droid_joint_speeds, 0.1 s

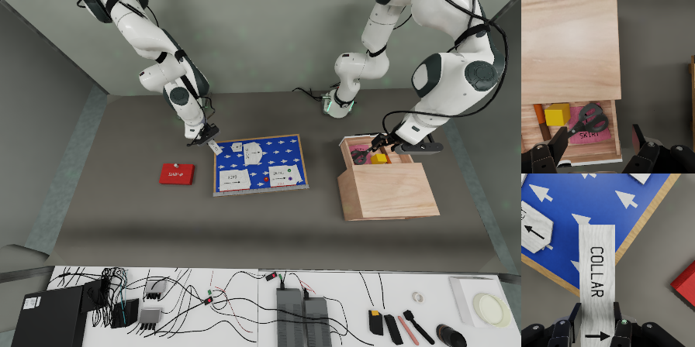R joints 29 -15 6 -145 3 126 -6, 338 -284 216, -6 -1 -100, 63 -77 -3, 37. L joints -12 -12 9 -115 2 104 -3, 502 505 396, 0 0 -100, 0 -100 0, 72. Camera 833 38 1054, -33 -4 -94, 0 100 -4

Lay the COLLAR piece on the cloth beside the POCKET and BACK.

[0.10, 0.00, -0.11, 0.00, -0.04, 0.00, 0.01, 1.00, 0.00, 0.00, 0.00, 0.00, 0.00, 0.00, 0.00, 0.19]
